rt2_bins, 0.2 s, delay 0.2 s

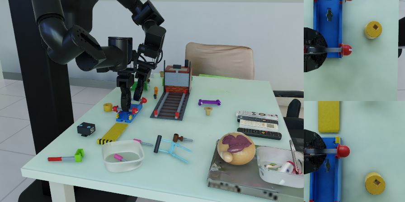R 207 -21 52, -1 -1 -100, -4 100 -1, 11. L 214 108 57, -26 0 -97, -3 100 1, 10. Camera 648 -1114 556, -26 89 -37, 96 28 0

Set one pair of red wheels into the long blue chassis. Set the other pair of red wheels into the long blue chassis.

0 128 128 128 128 128 128 255 128 128 128 128 128 128 255
